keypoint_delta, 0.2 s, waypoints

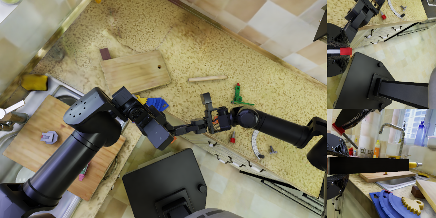R 111 693 36, -96 16 -22, 11 97 22, 32. L 111 613 17, 57 75 -33, -69 22 -69, 15. Camera 799, 14 97 19, 99 -14 0

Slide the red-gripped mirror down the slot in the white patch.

R500500500503531507497469493 L503499502512497511491503489
